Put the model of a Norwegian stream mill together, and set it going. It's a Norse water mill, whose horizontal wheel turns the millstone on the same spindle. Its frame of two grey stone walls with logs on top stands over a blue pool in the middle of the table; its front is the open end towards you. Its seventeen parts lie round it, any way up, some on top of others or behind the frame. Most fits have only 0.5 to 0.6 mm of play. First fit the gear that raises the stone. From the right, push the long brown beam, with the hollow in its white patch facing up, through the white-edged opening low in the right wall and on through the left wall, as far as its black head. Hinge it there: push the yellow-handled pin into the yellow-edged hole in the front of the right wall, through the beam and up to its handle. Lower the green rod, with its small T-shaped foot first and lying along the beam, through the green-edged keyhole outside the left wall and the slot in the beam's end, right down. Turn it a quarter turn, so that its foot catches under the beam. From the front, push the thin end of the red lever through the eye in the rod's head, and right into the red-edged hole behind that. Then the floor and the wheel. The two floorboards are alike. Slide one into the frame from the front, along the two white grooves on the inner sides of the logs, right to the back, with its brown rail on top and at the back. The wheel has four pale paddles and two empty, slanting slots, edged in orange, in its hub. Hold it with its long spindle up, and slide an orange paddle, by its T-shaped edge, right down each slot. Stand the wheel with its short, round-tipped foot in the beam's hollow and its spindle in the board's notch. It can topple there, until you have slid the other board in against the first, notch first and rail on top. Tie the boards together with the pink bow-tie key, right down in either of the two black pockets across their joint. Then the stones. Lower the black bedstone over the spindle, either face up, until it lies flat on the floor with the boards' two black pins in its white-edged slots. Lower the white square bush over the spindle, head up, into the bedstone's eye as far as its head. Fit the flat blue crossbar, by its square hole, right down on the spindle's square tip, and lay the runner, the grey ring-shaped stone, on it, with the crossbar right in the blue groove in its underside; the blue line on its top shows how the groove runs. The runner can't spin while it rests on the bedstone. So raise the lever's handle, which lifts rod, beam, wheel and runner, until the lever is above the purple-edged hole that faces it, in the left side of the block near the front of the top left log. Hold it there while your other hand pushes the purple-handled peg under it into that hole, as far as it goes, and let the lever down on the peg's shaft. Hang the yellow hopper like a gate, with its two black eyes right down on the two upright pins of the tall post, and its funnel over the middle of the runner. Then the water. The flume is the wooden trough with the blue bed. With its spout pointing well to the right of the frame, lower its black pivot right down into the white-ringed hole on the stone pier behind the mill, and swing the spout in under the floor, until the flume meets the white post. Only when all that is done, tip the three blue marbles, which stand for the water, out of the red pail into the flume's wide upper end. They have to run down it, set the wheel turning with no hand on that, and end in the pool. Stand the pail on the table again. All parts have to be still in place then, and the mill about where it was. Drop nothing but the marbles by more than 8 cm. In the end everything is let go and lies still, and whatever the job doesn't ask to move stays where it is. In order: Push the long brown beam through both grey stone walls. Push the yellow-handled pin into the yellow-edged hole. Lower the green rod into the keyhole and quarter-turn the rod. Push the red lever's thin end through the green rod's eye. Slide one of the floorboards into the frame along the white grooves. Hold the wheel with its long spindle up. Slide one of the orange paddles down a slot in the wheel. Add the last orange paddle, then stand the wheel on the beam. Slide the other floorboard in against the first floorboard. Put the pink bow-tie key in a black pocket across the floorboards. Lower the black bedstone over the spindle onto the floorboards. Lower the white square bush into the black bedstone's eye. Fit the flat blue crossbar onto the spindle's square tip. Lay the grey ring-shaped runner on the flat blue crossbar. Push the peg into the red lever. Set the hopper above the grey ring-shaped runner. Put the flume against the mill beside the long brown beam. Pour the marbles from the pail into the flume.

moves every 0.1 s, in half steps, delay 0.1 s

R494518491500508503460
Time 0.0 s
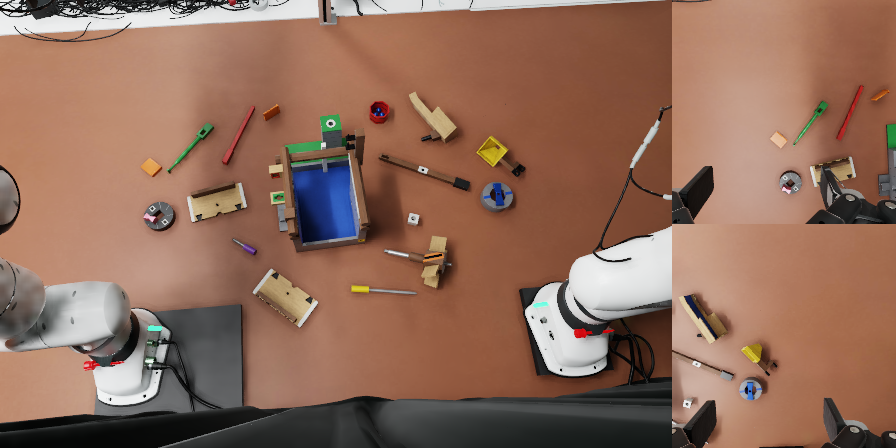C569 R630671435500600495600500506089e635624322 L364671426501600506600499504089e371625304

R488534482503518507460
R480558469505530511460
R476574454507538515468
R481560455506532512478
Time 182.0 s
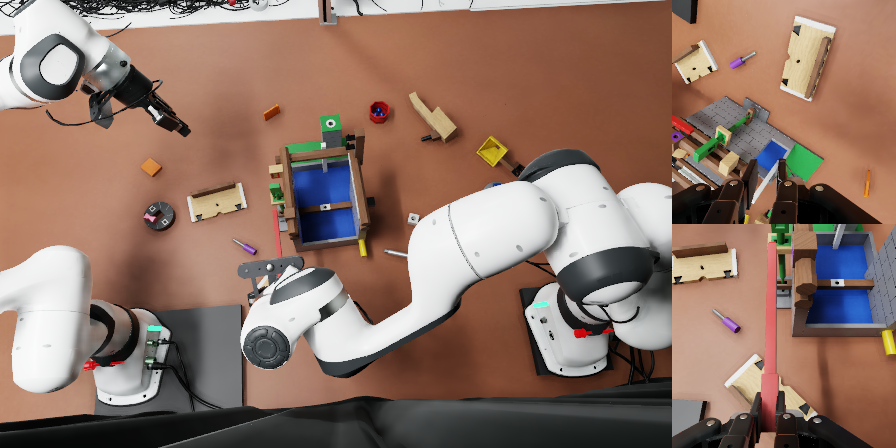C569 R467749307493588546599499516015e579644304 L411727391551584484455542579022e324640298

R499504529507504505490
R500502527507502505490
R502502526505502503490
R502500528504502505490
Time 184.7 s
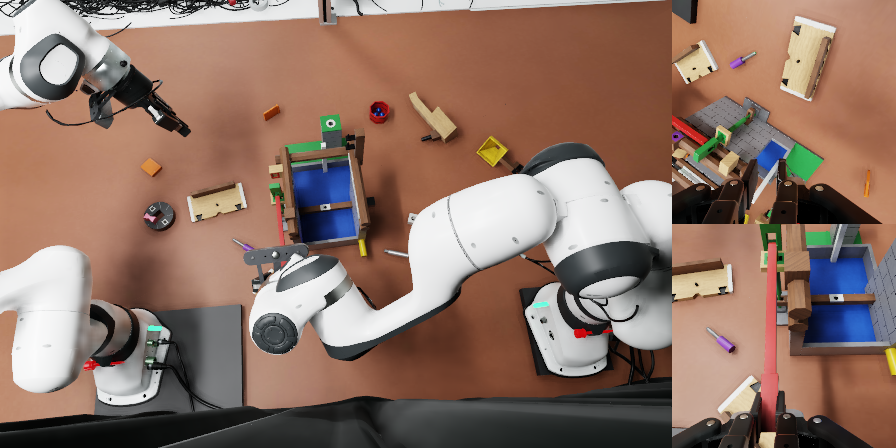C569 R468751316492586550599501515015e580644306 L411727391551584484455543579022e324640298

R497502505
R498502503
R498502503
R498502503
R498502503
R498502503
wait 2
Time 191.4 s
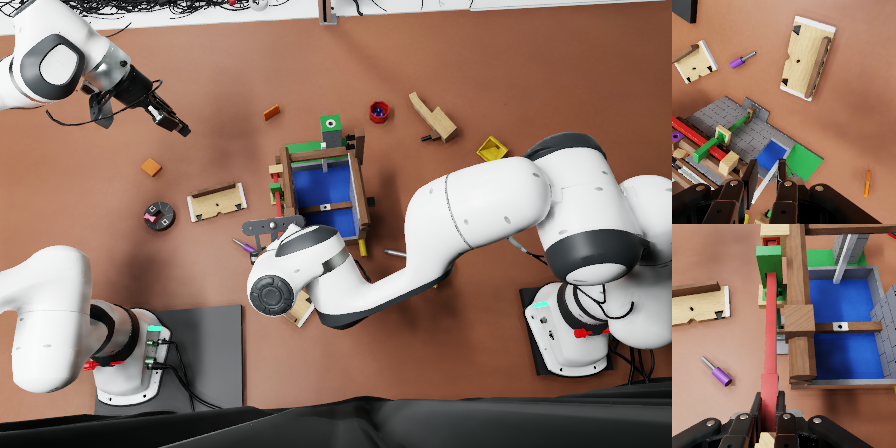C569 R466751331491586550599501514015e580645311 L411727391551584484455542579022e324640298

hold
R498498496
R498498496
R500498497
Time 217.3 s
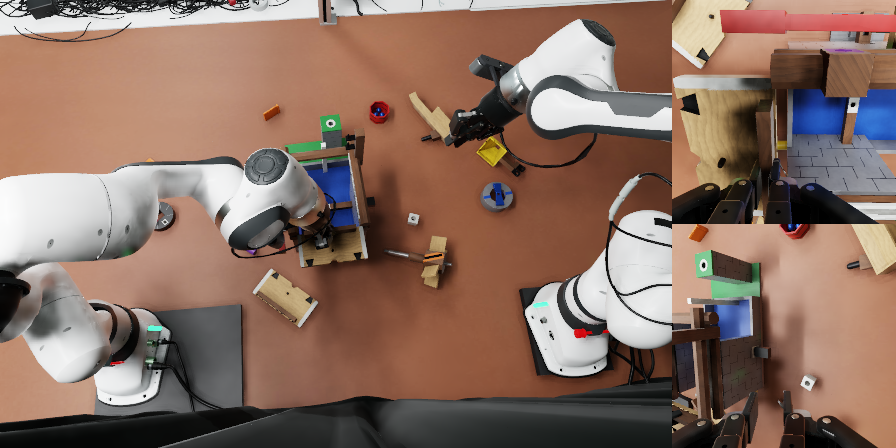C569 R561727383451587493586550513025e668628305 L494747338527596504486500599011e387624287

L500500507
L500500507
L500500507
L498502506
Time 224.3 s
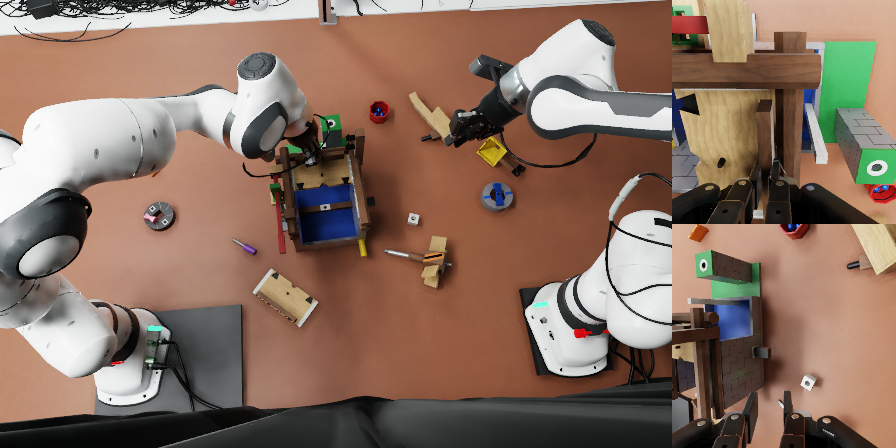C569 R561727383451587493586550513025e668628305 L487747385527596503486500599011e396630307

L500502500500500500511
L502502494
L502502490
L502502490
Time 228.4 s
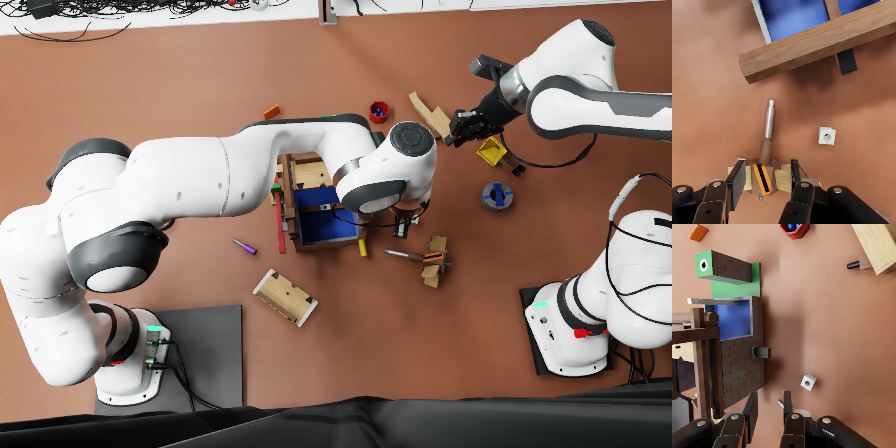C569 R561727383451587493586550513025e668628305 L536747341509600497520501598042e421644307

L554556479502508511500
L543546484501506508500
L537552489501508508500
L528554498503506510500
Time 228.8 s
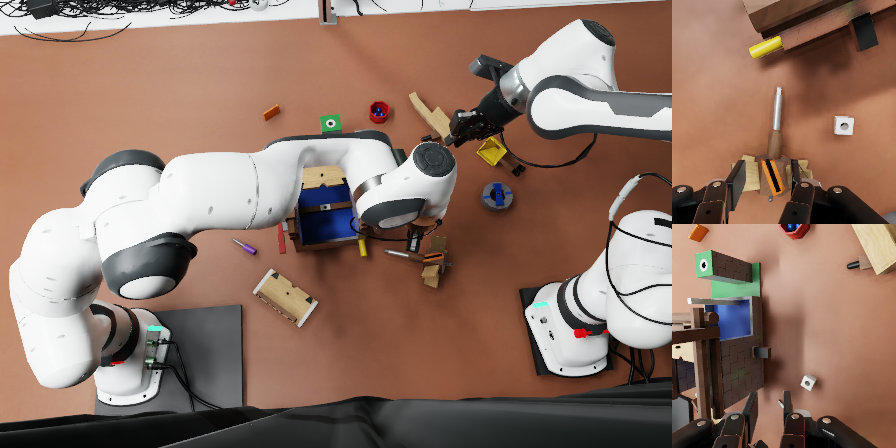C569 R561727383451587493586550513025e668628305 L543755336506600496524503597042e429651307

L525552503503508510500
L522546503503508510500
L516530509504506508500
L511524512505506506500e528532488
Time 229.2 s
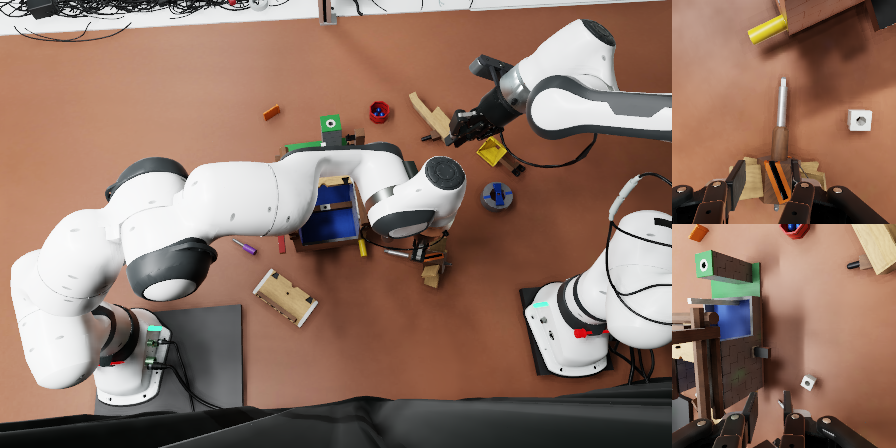C569 R561727383451587493586550513025e668628305 L547764333504600494526504596042e434657307

L506520516505506506500e522524486
L502516514504506505500
L503516507501504506500
L501514506501504506500
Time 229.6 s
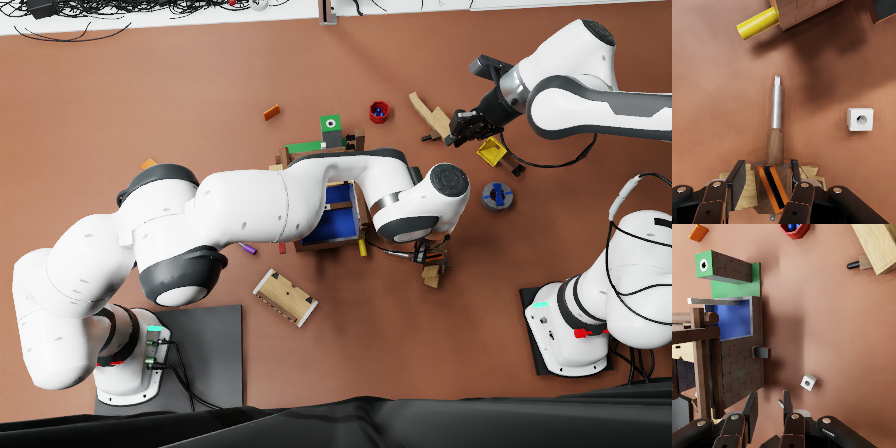C569 R561727383451587493586550513025e668628305 L548768334502600497529503596042e437660306

L501514506499504504500
L501514506499504504500
L501512506
L501506506
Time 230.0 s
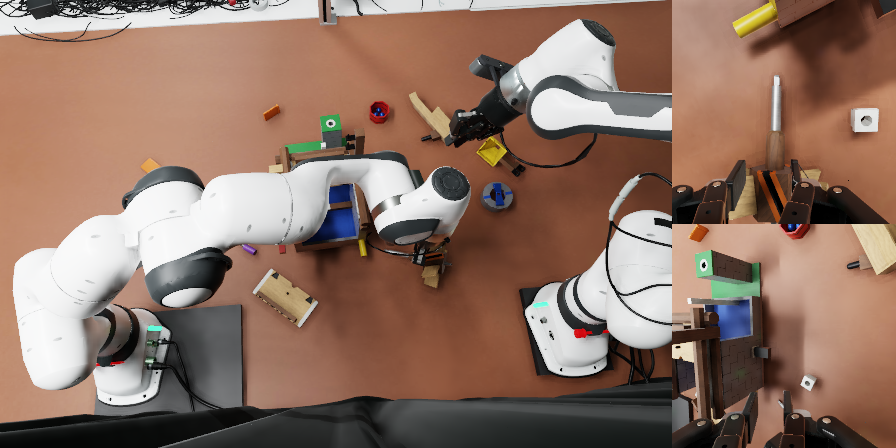C569 R561727383451587493586550513025e668628305 L548771334501600496530503595042e438662306

L501500506
L501496508
L501494508
L500496507
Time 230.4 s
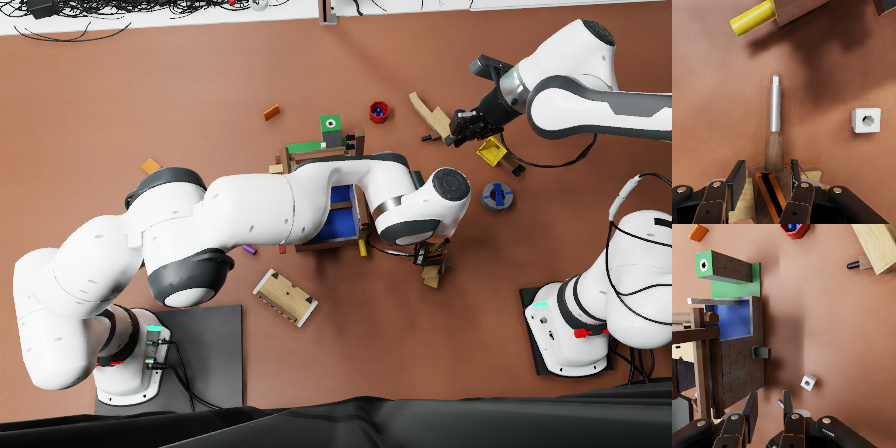C569 R561727383451587493586550513025e668628305 L548772334501600496530503595042e439663306

hold
hold
hold
hold
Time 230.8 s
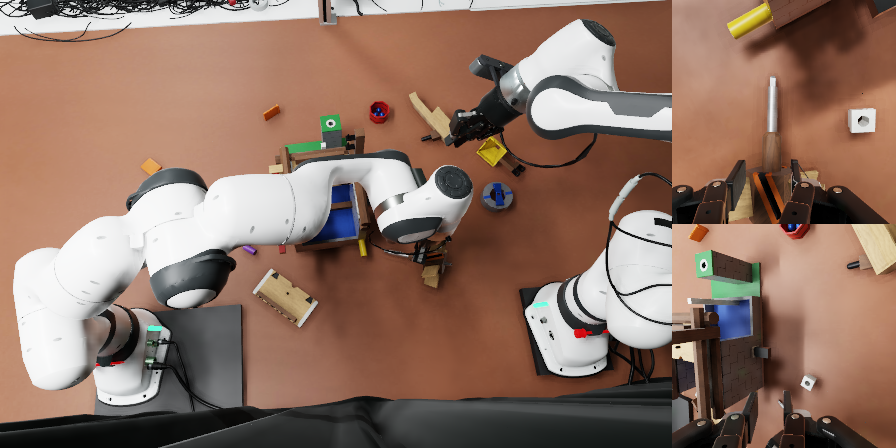C569 R561727383451587493586550513025e668628305 L548771335500600496531504595042e439664306

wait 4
L500504497
L500508497
L500518497
L500526497
L501530498
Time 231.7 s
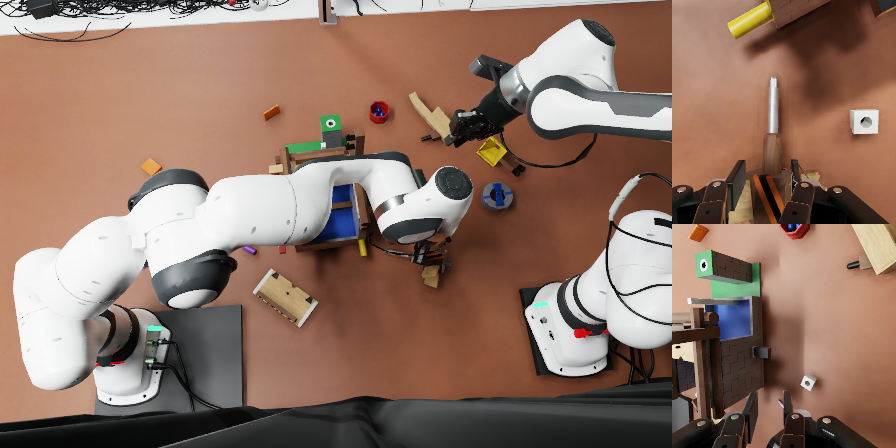C569 R561727383451587493586550513025e668628305 L548773334499600496531504595042e439664306

L503532500
L507532500
L509532501
L513532502502500494500
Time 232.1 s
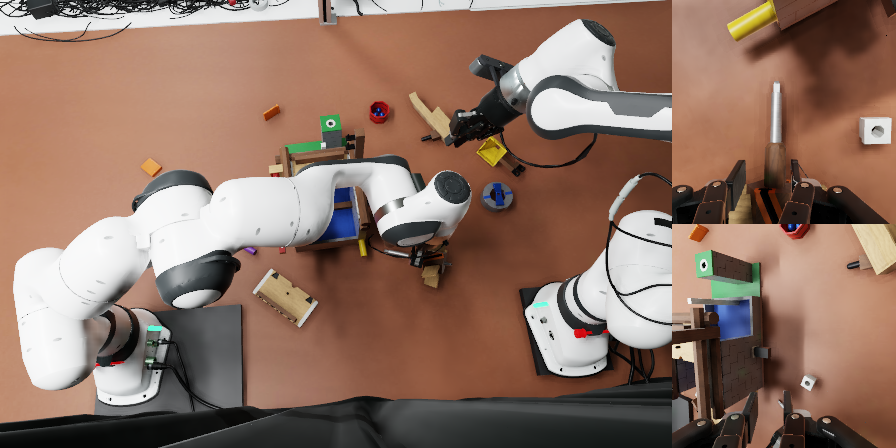C569 R561727383451587493586550513025e668628305 L546777334497600495531505595042e440666307

L513534502502500494500
L515534503502500494500
L515532503503500492500e510514490
L515524503503500492500e508510489
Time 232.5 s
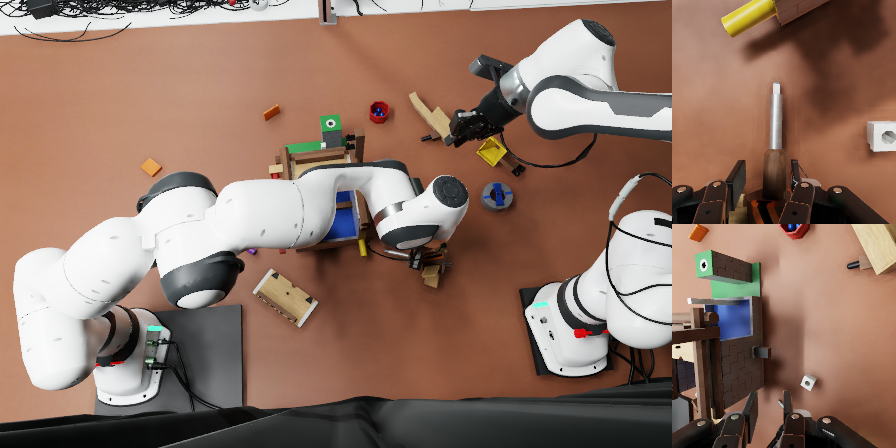C569 R561727383451587493586550513025e668628305 L546782333497600495531506595042e441668307

L515522503503500492500
L513520502502500494500
L512518504502500494500
L511518505502500494500
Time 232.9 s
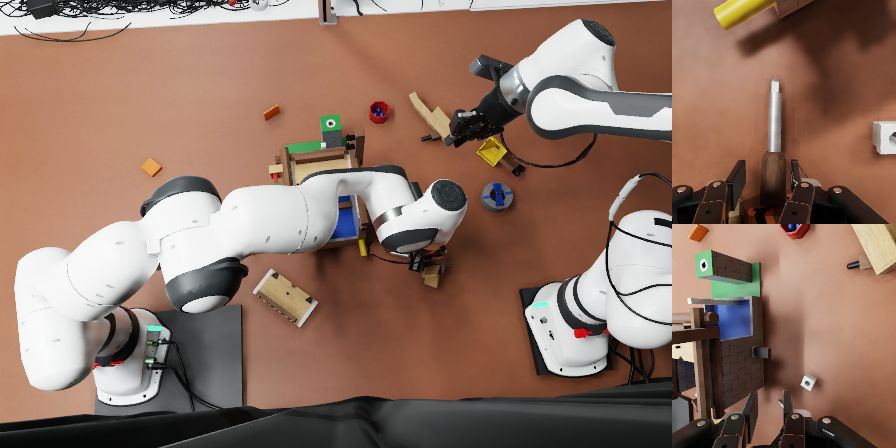C569 R561727383451587493586550513025e668628305 L546785333497600495531505595042e442669306

L514518505502500494500
L512520504502500494500
L515520503502500494500
L515516503502500494500
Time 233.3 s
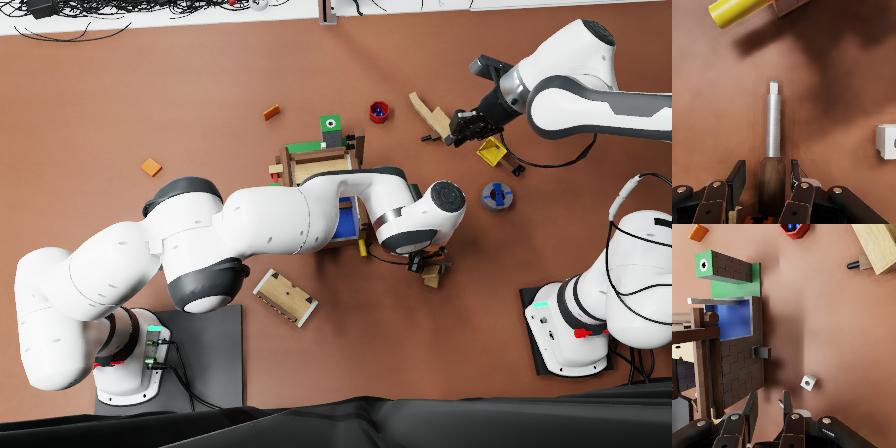C569 R561727383451587493586550513025e668628305 L546787333497600495531506595042e443670306

L515510503502500494500
L514506505503500492500
L514504505503498492500
L512504504502498494500
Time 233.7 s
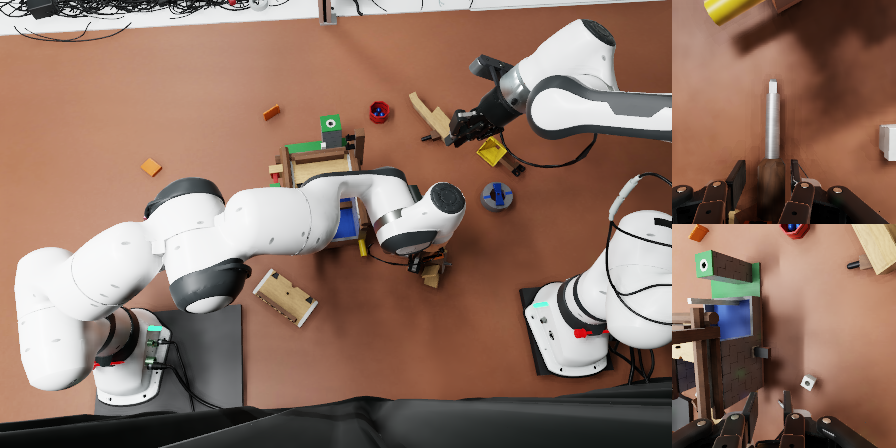C569 R561727383451587493586550513025e668628305 L547788333497600495531506595042e443671306

L510504502502498494500
L506504502
L504504501
hold
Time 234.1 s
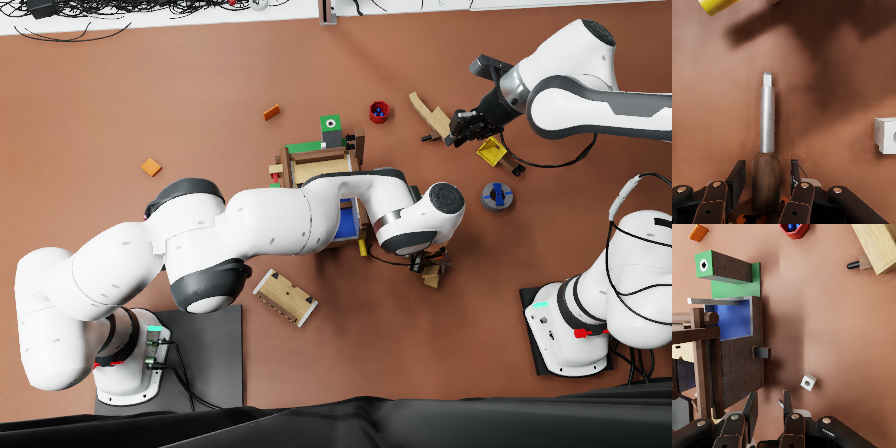C569 R561727383451587493586550513025e668628305 L548788334500600496531504595042e443671306

L496502499
L494500498
L494500498
L496498499
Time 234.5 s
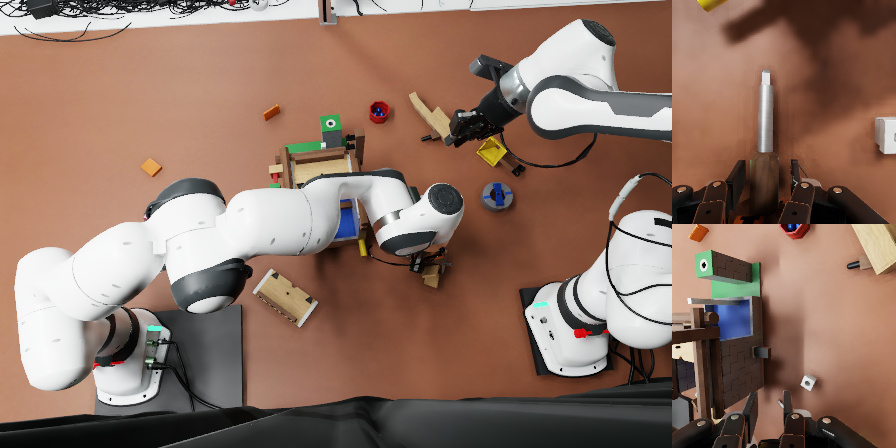C569 R561727383451587493586550513025e668628305 L548789334500600496531504595042e443672306

L496496499
L496494499
L497494500
L497494500
L496494499500500500460
L497496498500500500460
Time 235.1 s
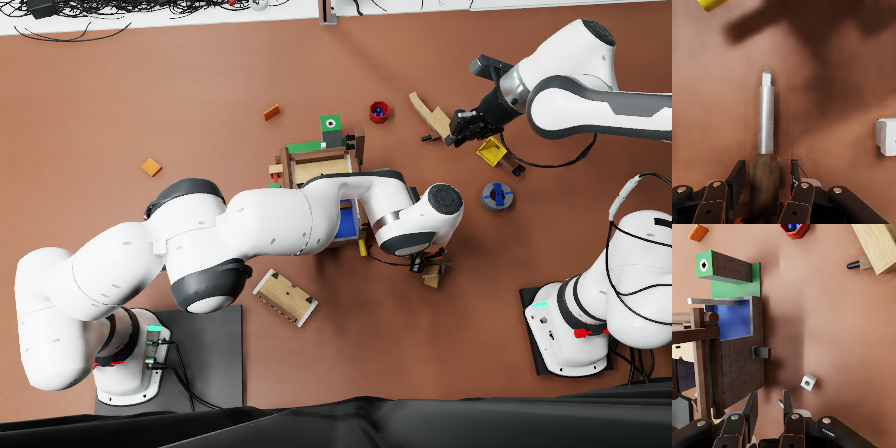C569 R561727383451587493586550513025e668628305 L548789334500600496531504595040e443672306

L497496498500500500462
L498498499500500500472
L500500500500500500477
L500500500500500500477
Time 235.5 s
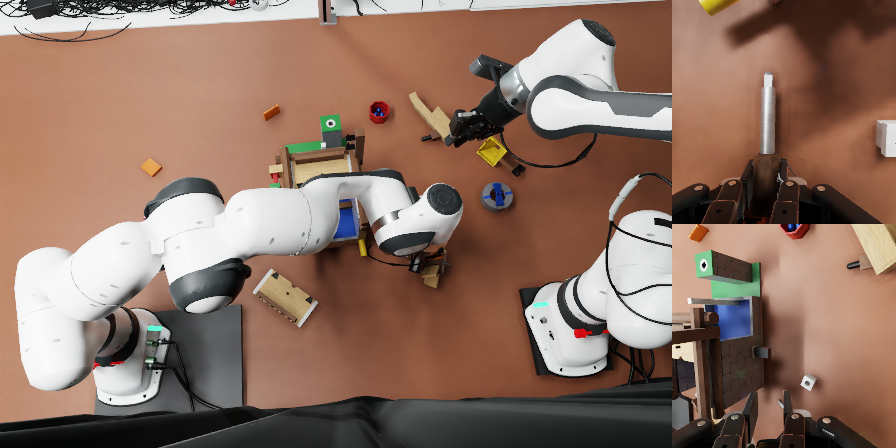C569 R561727383451587493586550513025e668628305 L548788334500600496531504595023e443671306

L500500500500500500477
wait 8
L500480500
L500460500
L500438500506510499490
L497424500511518498490
R490498483494494498500 L491420496518532498490
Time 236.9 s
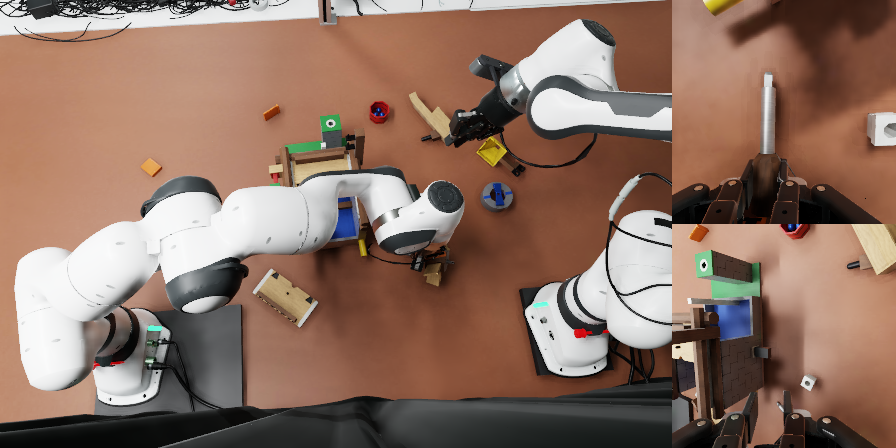C569 R561727383451587493586550513025e668628305 L549784334502600497532502595023e442668305

R480494469488486496500 L486422495524542497490
R466486447479476495500 L483426490530548496490
R455474439473468493500 L480432486532550496490
R448468439469464493500 L476436478534552497490
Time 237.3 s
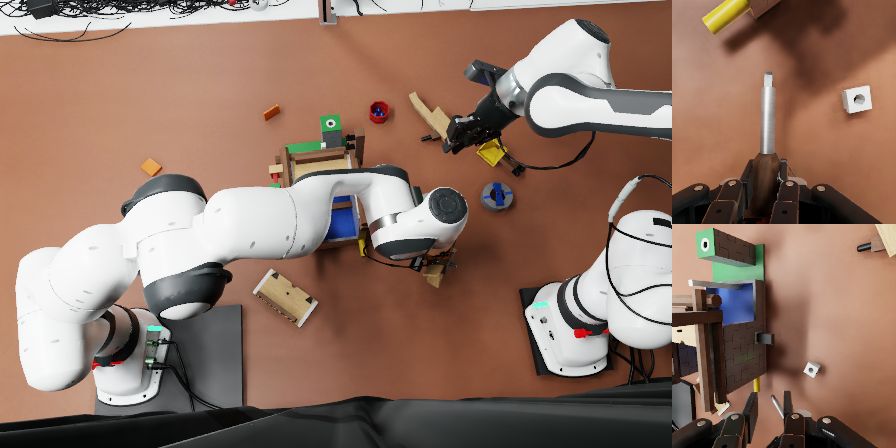C569 R559726377452586484585551515025e668628307 L549772332505600507547492588023e438660301

R447468440468462490500 L472438473536552498490
R445472442468462490500 L470442469536552501490
R445478442468462490500 L470444466536552501490
R448484439468462490500 L469446464537552504490
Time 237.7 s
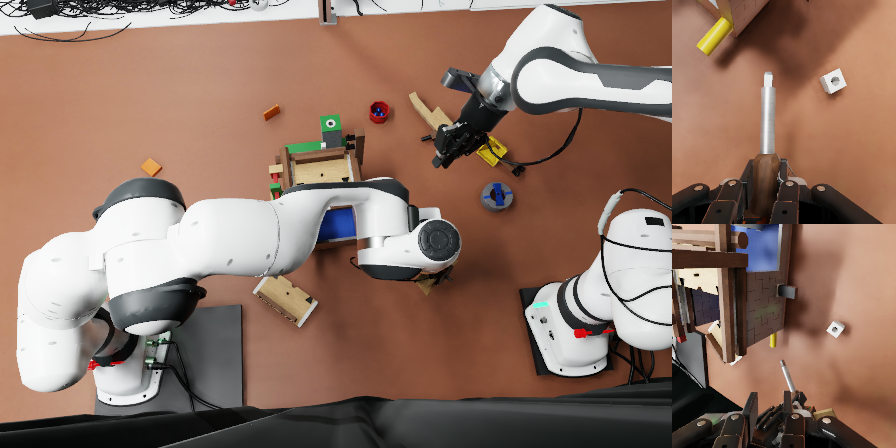C569 R551721365457582461582553522025e662627313 L547764327510597522566478571023e432650295

R451490438468462490500 L470448462537550504490
R455498436468462490500 L472448460537550507490
R456506434470462491500 L473450459539550508490
R462520436469462493500 L473450459539548508490
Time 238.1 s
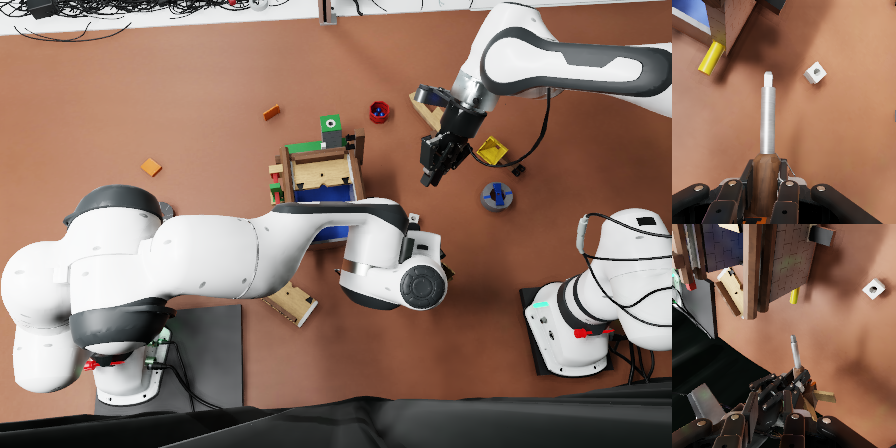C569 R544718352467572439577558527025e649624318 L542758320514592536582469549023e426643288

R467530435469462493500 L476450458540546509490
R474542440471464492500 L476450458539544510490
R479550446473466493500 L474450460541542512490
R485542470484476491500 L472448463541538514490
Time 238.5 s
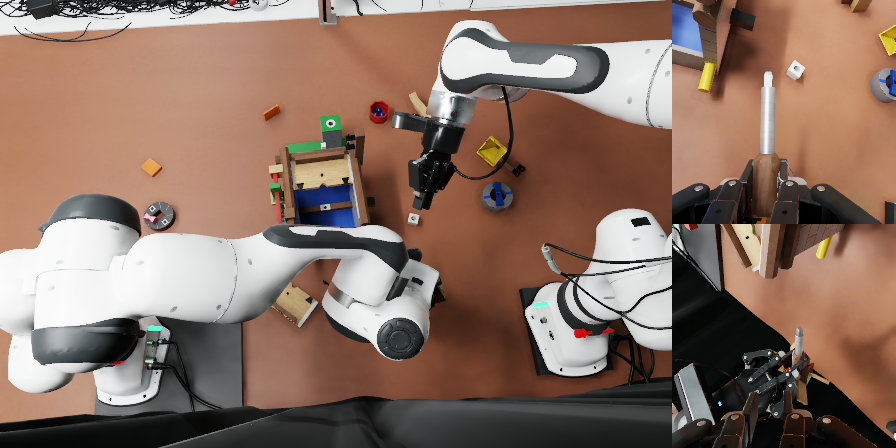C569 R540720339479559422571564529025e630624318 L539752312520585548592466521023e421638283

R490530493494484491500 L472446470543536516490
R493514507500492493500 L482452485534526511490
R496500509502494494500 L489456512535524513490
R499492509501496496500 L496458537536524515490
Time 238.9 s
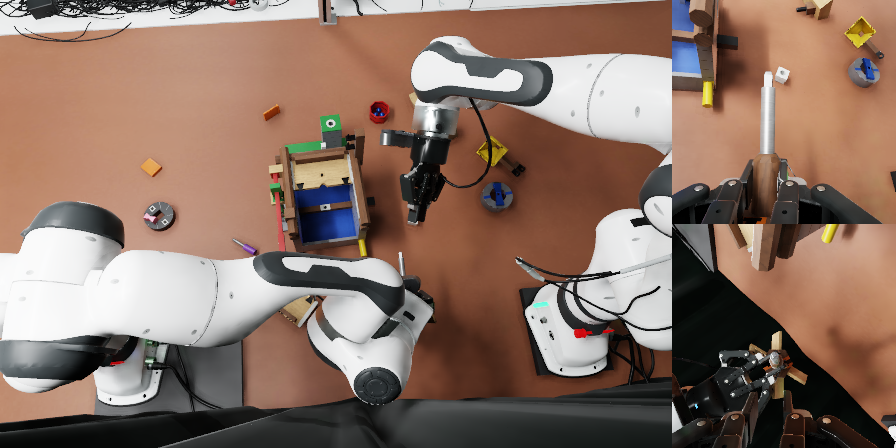C569 R539726336486555418570565532025e616625316 L535748305525578557595470500023e416635279

R501494506 L502464543532522513490
R500498503499498494500 L507470542528518512490
R502504501502498494500 L511474537525514510490
R500506500 L513476534525514510490
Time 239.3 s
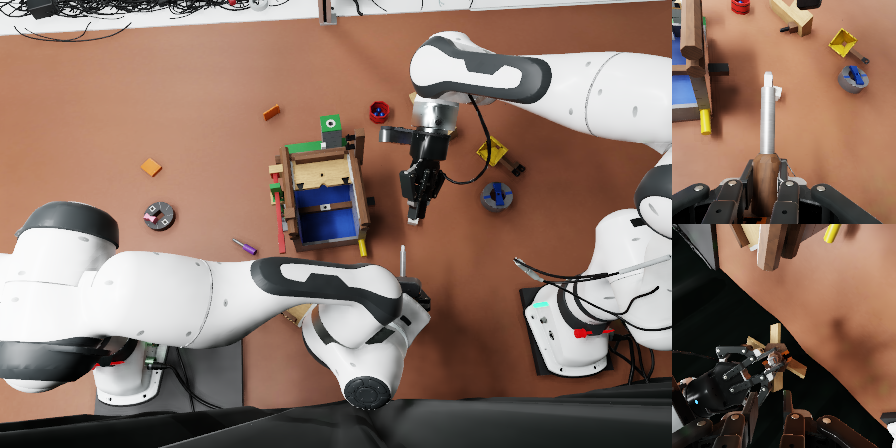C569 R539724337487555418569565532025e615626316 L534746309527572563596476487023e415635279

R501506498 L517476532523512509490
L518478530523512509490
L518480530523510509490
R503498502 L519482528521510508490
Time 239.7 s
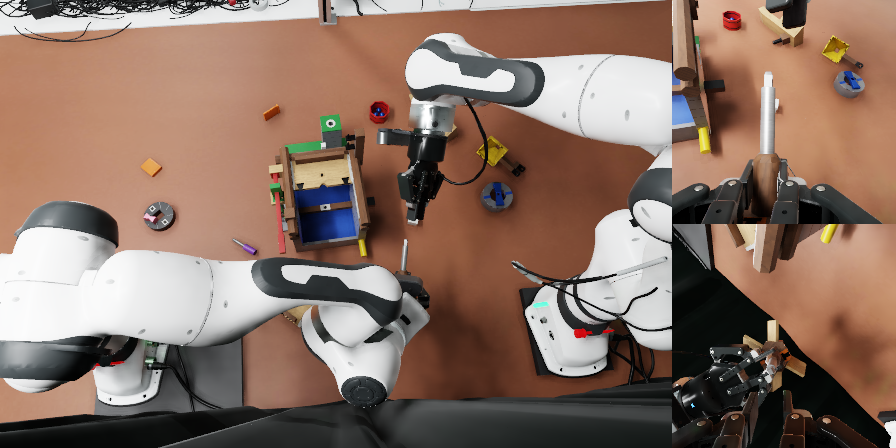C569 R538725337488556418570563533025e613626316 L534745312528569567596480480023e415635279

R503498502 L519484521515506506490
R503498500 L518486515514504505490
L520486514512502504490
L521486512512502504490
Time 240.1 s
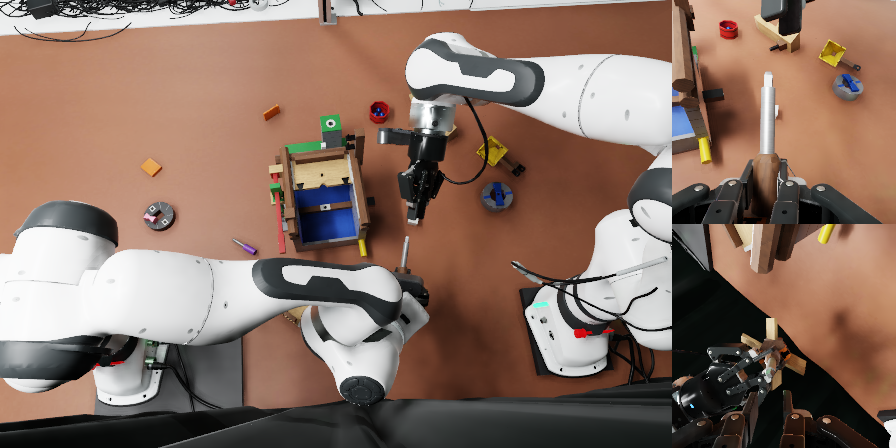C569 R539725337488556418571563533025e613626316 L533745314528567568596483477023e415635279

R501496498 L521486512510502502490
R500496497 L521488508509502501490
R500496497 L520490507507502500490
R500496497 L515496503
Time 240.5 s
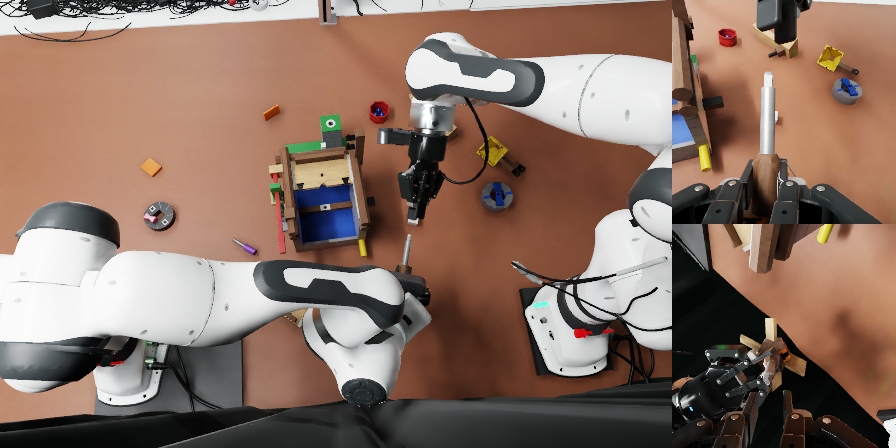C569 R539725337489556418571562533025e613626316 L534743315528565570596485476023e416635279

L509500501
L504500501
hold
hold
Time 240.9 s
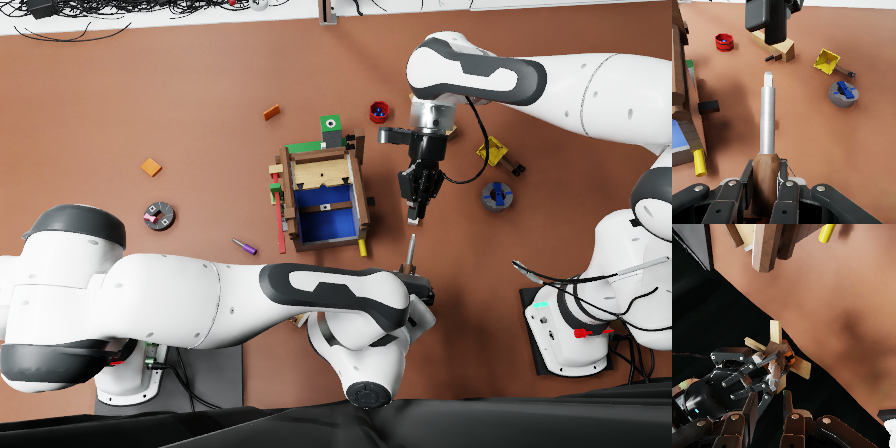C569 R539725337488556418571563533025e614626316 L536743315529564571596485475023e417636279

hold
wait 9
R499504494
R499508487
R498512482503502502500
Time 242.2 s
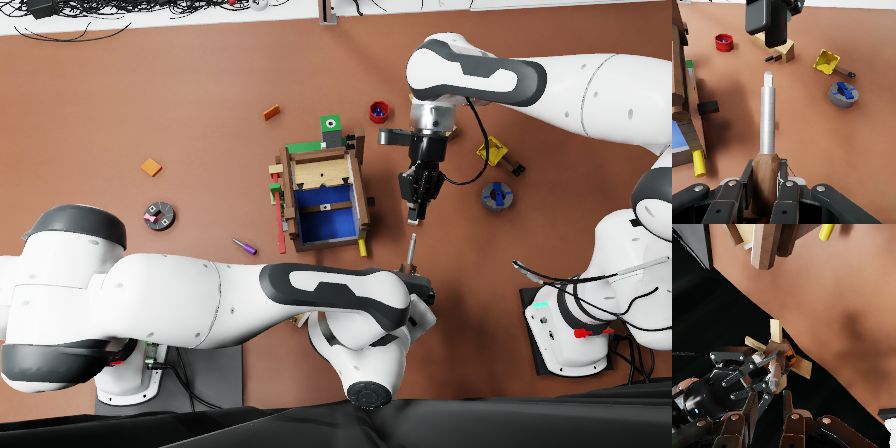C569 R539725336489556418571563533025e614626316 L536743315529564571596485475023e417636279

R498516479
R497516476
R496516475 L496500499
R494516474 L496502499
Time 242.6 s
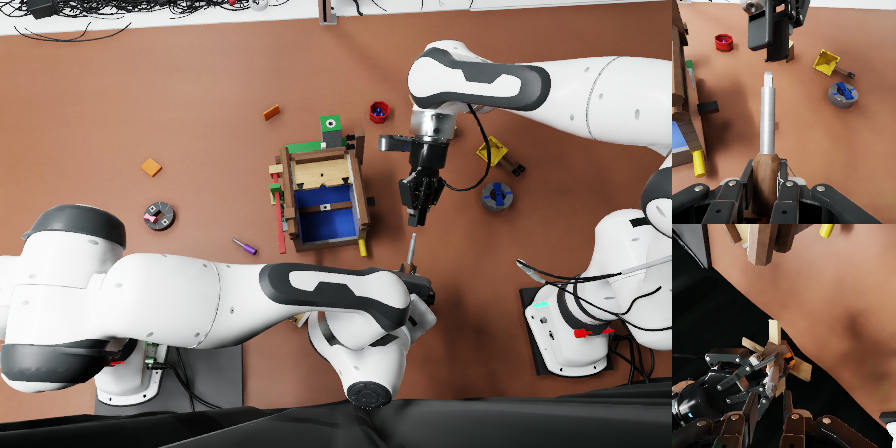C569 R539727333488556418570563533025e616625316 L536743315529564571596485475023e417636279

R494518474 L496502499
R491520474 L496502499
R491520474
R490520476
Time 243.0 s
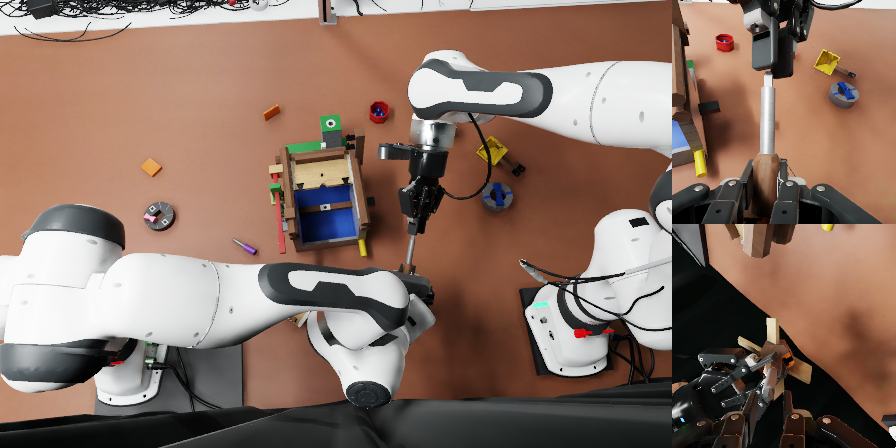C569 R539729330489556418570563533025e618625316 L536743315529564571596485475023e417636279

R488518475
R488512482
R487510484
R487510484
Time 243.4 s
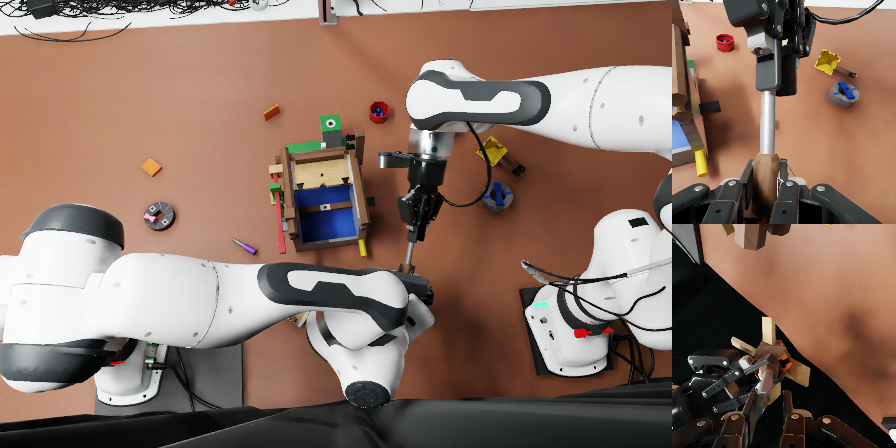C569 R539732327490557418570562534025e618625315 L536743315528564571596485475023e417636279

R486510485
R486510485
R486510485
R486510485
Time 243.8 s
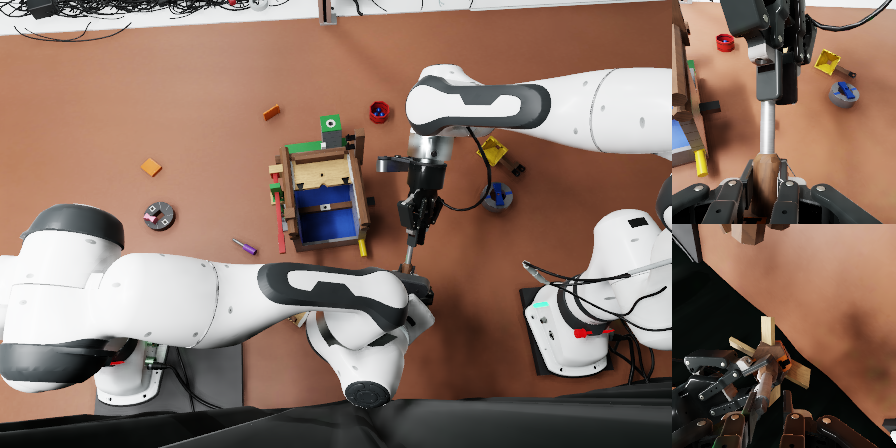C569 R539733325490557419570562535025e619624315 L536743315528564571596485475023e417636279

R484510484
R485508487
R486506492
R486504495
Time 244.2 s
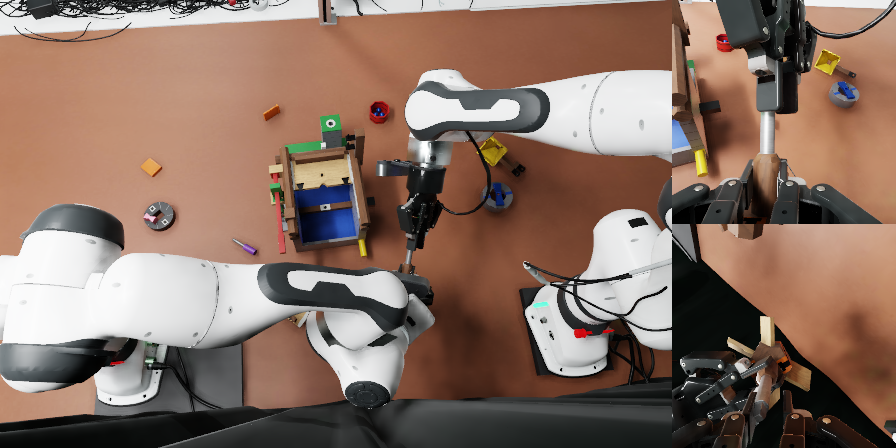C569 R539734323490557418570562535025e619624315 L536743315529564571596485475023e417636279

R487502498
R487502498
R487502498
R488502499
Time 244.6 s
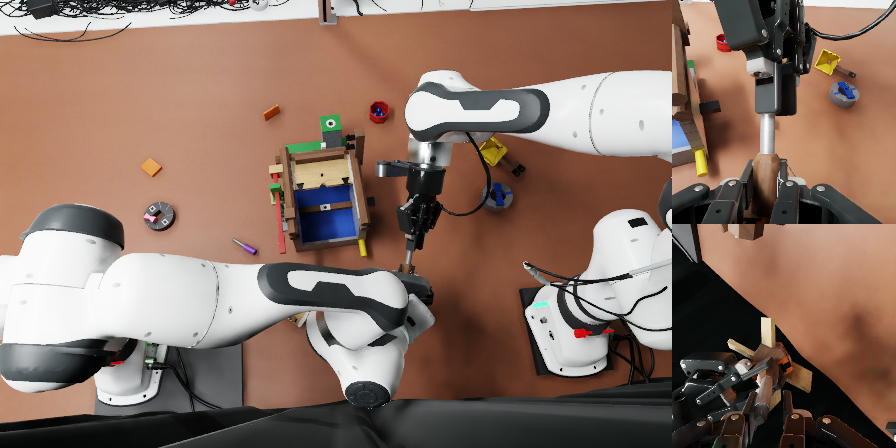C569 R538734323489557419570562534025e619624315 L536743315529564571596485475023e417636279

R493502500
hold
hold
hold
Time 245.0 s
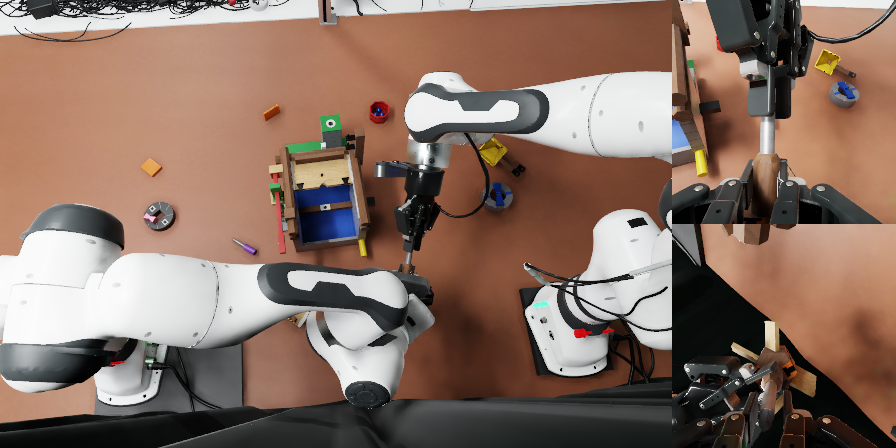C569 R537734322487557419570563533025e619624315 L536743315529564571596485475023e417636279

hold
R500500500500500500475
R500500500500498500475
R500500500500498500478
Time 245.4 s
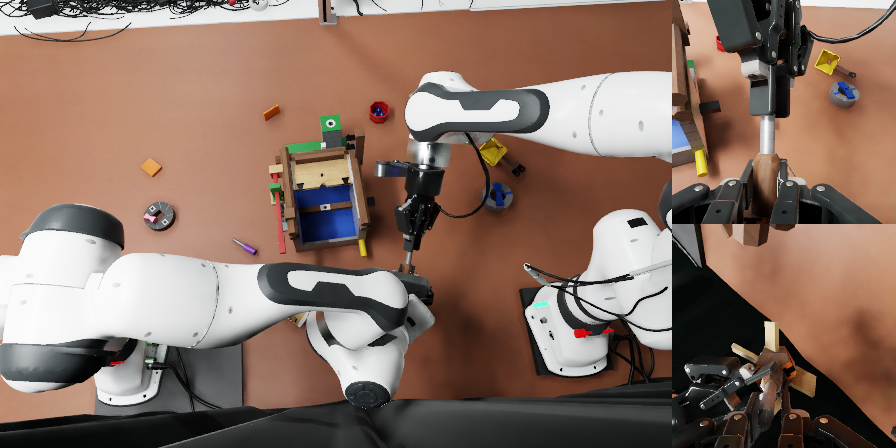C569 R537734323487557419570563533018e619624315 L536743315529564571596485475023e417636279

R502502501500498500487
R502502501500498500487
R502500501500498500487
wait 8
L502500501500500500514
L502500501500500500511
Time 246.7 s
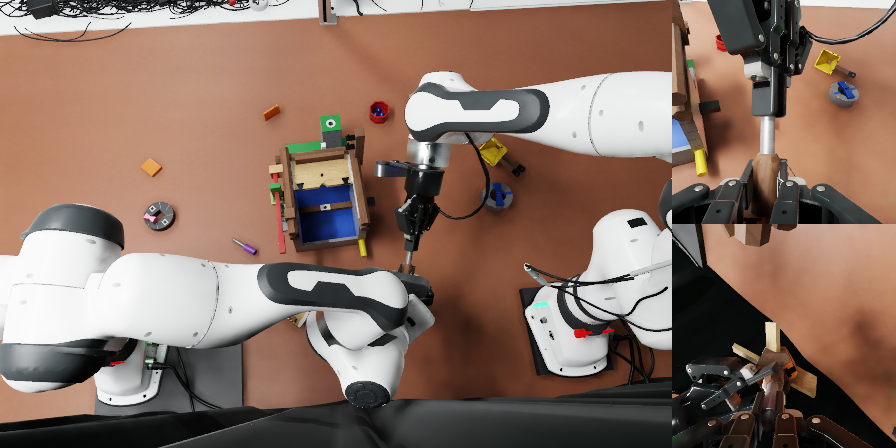C569 R537734322487557419570563533013e619624315 L536743315529564571596485475023e417636279

L502500501500500500511
hold
hold
R500494500 L502504497
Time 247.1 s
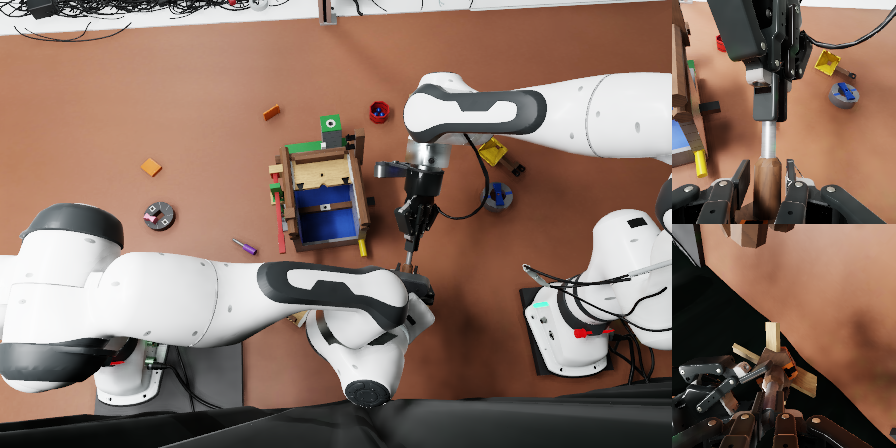C569 R537735323488557419570563533013e618624315 L536743316529564571596485475034e417635279

R500494500 L502504497
L501504498
hold
hold
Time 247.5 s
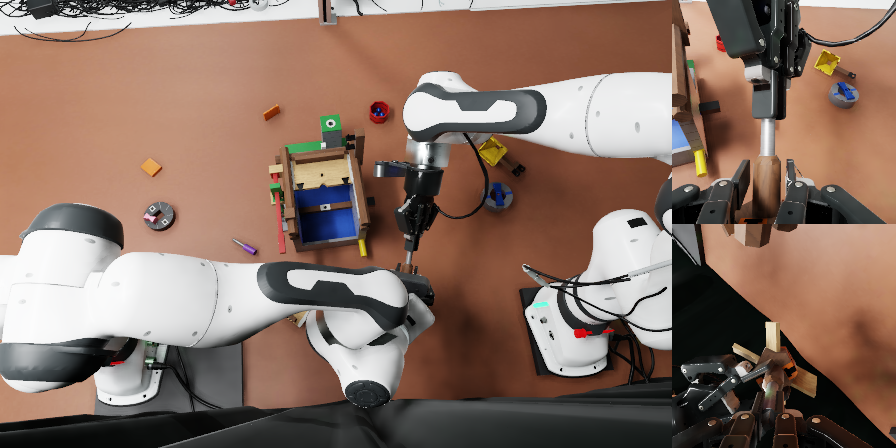C569 R537734323488557419570563534013e618625315 L536743315529564571596485475034e416635279

hold
L496492488
L492482477
L484466460
L475450448
L464436440
L456430434
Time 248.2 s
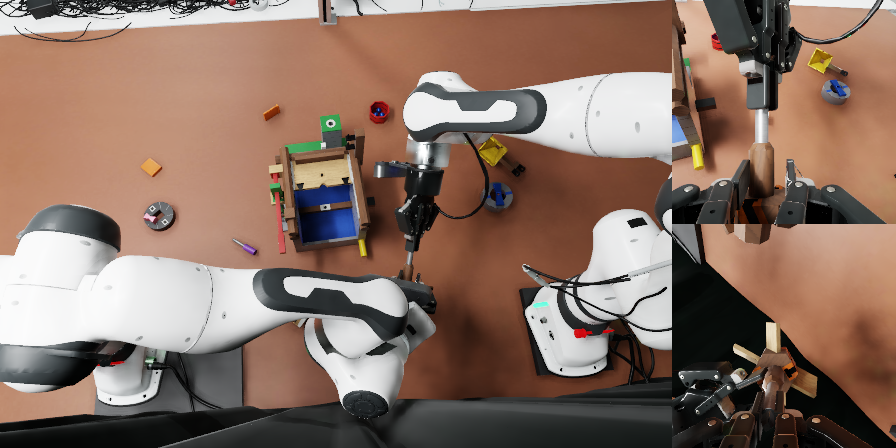C569 R537734322488556418570563534013e618625315 L537740310531564570595483474034e415634278

L456446454499496504500
L459466478501494506500
L464486499500494507500
L468498507501494508500
